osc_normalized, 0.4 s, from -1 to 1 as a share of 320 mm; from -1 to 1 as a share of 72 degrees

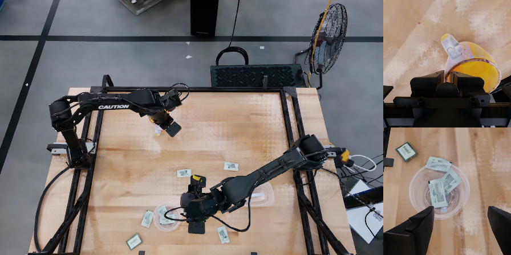R -190 32 143, 3 63 -77, 100 -4 0, 49. L 151 115 93, 18 -18 -97, 71 70 0, 7. Camera -307 6 1039, 42 0 -91, 1 -100 0

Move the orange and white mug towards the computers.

[0.000, 0.000, 0.000, 0.000, 0.000, 0.000, -0.26, 0.000, 0.000, -0.016, -0.003, -0.003, 0.005, 0.35]
